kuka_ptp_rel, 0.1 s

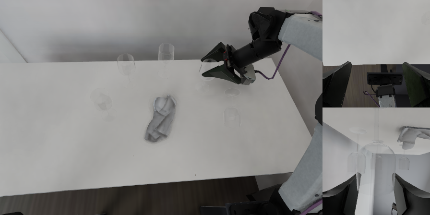R joints -2 120 98 -61 -40 97, 434 -191 122, 12 63 -77, -99 13 -4, 55. L joints 12 86 110 -88 5 10, 273 357 299, 45 0 -89, 0 -100 0, 87. Camera 51 0 563, 48 -7 -88, -7 -100 4

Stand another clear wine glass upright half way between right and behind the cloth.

R: PTP_REL {A1 -0.13, A2 -0.48, A3 0.08, A4 -0.09, A5 0.69, A6 -0.27}
R: GRIP(13.7)
